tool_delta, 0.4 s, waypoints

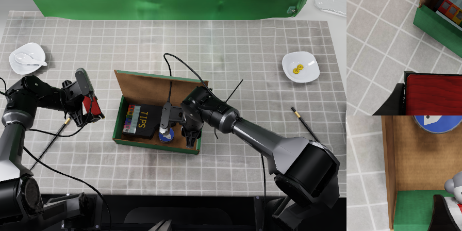R 41 765 230, -3 100 1, 14 -1 99, 30. L -261 732 291, 37 91 18, 43 1 -91, 76. Camera 856, -2 94 34, 100 2 0

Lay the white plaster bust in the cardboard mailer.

R500500544502498500490 L500500499500499499489
